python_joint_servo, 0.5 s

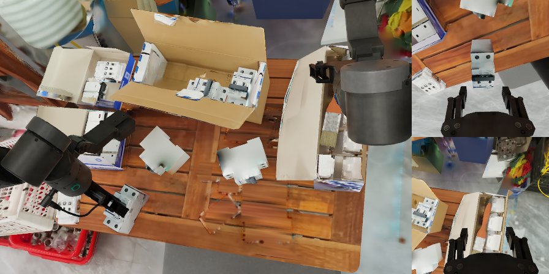R joints 75 68 -100 -122 113 18 -52, 427 -227 225, 57 5 -82, 8 -100 0, 61. L joints -43 56 80 -118 -137 53 76, 219 199 109, -13 6 -99, -47 -88 1, 57. Camera 126 -187 839, 28 26 -92, 6 -97 -25
right.servo_j([1.304, 1.184, -1.749, -2.133, 1.979, 0.317, -0.916])
right.gripper.move(0.061)
left.servo_j([-0.746, 0.981, 1.394, -2.052, -2.399, 0.931, 1.329])
left.gripper.move(0.057)

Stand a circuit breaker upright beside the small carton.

right.gripper.move(0.060)
left.servo_j([-0.827, 1.039, 1.488, -2.150, -2.009, 1.174, 1.002])
